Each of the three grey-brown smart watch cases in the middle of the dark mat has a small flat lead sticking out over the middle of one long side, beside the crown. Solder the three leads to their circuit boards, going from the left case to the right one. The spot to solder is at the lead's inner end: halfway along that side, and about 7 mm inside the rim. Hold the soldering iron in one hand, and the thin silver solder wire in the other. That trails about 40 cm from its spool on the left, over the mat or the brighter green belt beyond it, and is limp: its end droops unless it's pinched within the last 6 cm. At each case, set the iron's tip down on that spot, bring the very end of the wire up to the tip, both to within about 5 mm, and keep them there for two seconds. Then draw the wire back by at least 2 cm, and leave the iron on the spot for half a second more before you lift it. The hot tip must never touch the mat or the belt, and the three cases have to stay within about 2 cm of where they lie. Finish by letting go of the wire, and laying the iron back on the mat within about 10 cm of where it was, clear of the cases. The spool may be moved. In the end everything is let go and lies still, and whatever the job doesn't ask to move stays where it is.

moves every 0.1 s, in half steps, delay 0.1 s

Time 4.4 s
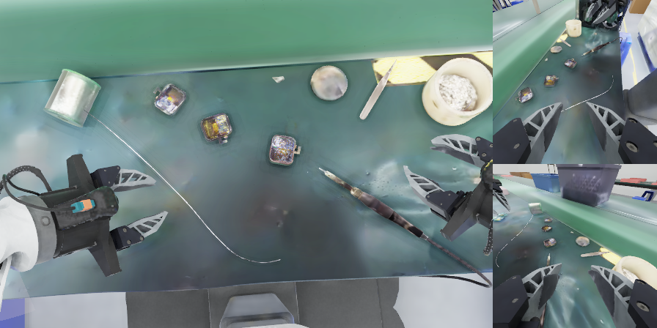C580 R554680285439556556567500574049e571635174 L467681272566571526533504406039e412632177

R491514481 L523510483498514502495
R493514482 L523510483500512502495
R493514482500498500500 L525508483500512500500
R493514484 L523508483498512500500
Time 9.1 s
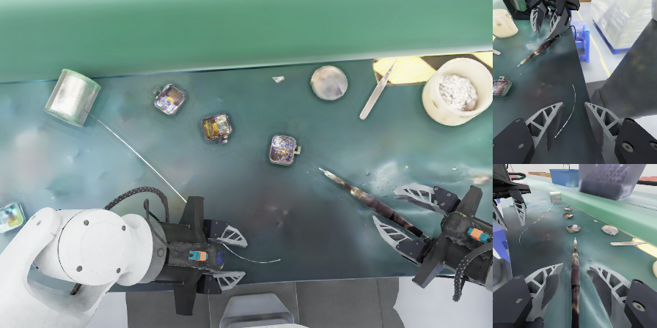C580 R545694270432556548557500582045e567630169 L495696252567574494490500400034e407638191

R496504504 L502502502500502500493
R496506506 L504504504500502500493
R494506506 L506504502
R496506506 L504502500
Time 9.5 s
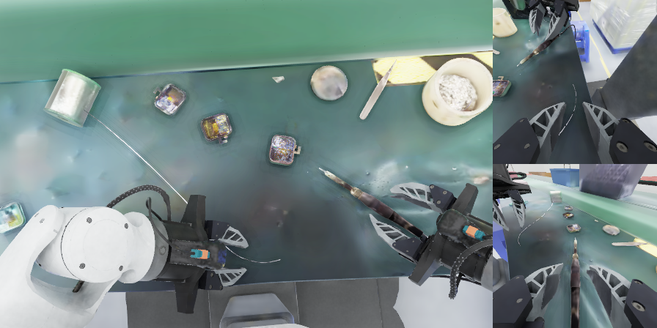C580 R544695271432556547557500582045e567631169 L495696253567574493490500401028e408639192

R496506506 L502502502
R496506506 L504504502
R496506506 L504504502
R496504504 L504502502
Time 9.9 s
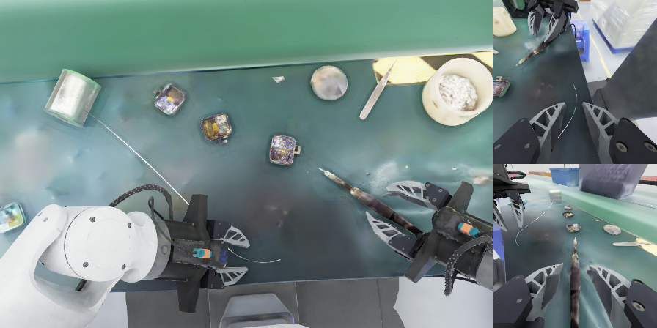C580 R543696271432556547557500582045e567632170 L496697253567574493489500401028e408640192

R496504504500498500494 L504502502500502500495
R496506506500498500495 L504504502500502500495
R496506506 L504504502
R496504504 L502502502
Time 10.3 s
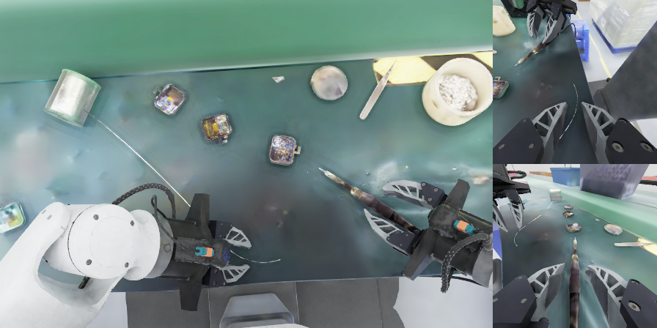C580 R543697272431556547556500583040e567633171 L496698253566574493489500401023e409640193

R498506504 L502504502
R500508502 L502508500
R500506502 L502506500
R500506502 L502506500
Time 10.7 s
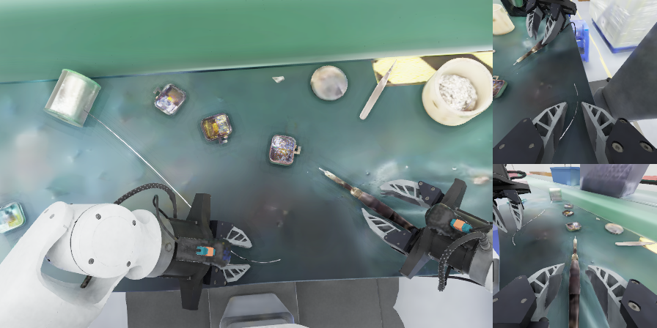C580 R542698272431556547557500582040e567634172 L497699253566574492489500401023e409641193

R500508502 L502508502
R500506500 L500506502
R500506500 L500504502
R500508502 L502506500
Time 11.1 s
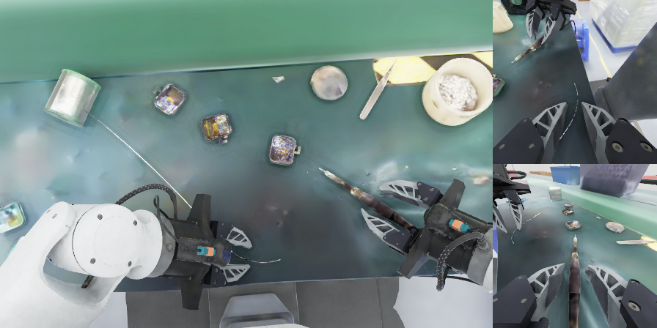C580 R542700272431556547556500583040e567634172 L497700253566574492489500401023e409641193

R500506502 L502506500
R500506502 L502506500
R500508502 L500508502
R500506502 L500506502
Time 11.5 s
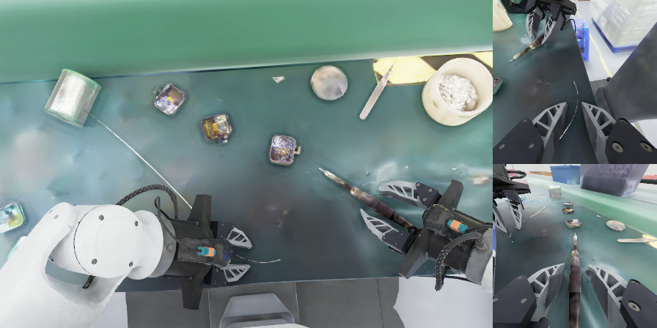C580 R542701272431556547557500582040e567635172 L497702253566574492489500401023e410641193

R500504502 L502506502
R500506500 L502508500
R500500500 L500500500
R500500500 L500500500
